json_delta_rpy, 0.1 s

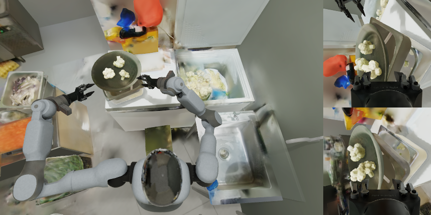R 560 147 313, 40 74 -55, -29 -46 -84, 59. L 495 440 325, 69 -52 -49, -40 29 -87, 60. Camera 11 7 1212, 37 -1 -93, 1 -100 1

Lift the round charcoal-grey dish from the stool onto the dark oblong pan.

{"right": {"position": {"x": -0.4, "y": -0.4, "z": 1.4}, "grip": 0.59}, "left": {"position": {"x": 0.3, "y": -0.5, "z": 0.5}, "rotation": {"roll": -0.1, "pitch": -0.1, "yaw": 0.0}}}
